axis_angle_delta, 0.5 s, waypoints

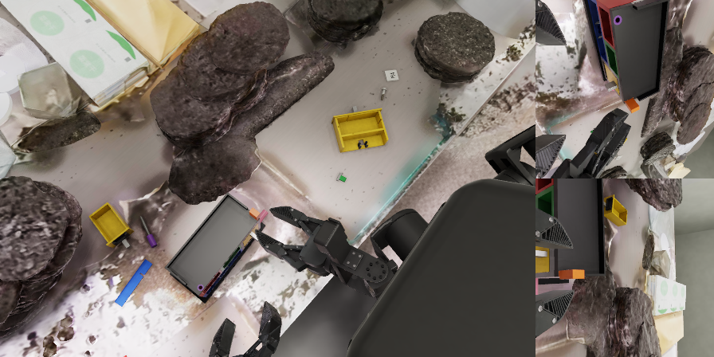R 292 -55 159, 87 18 -45, 17 -98 -6, 49. L 201 90 175, 46 -69 -57, -33 -72 61, 97. Camera 178 68 946, 22 -23 -95, -72 -69 0

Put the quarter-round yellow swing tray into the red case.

right position: -1.2 -1.5 1.0; rotation: 0.49 -0.39 0.78 13.7; gripper: 5.0
left position: -1.0 7.3 -2.7; rotation: 0.98 0.13 -0.17 11.1; gripper: 8.2
